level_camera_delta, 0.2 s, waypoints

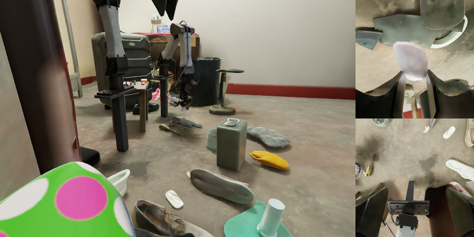R -36 -119 758, 45 88 -14, -31 1 -95, 87. L 51 363 1221, -9 98 18, -81 -18 55, 30. Camera 490, 0 34 94, 100 0 0

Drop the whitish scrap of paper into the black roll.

R500500500 L498493503501499502470
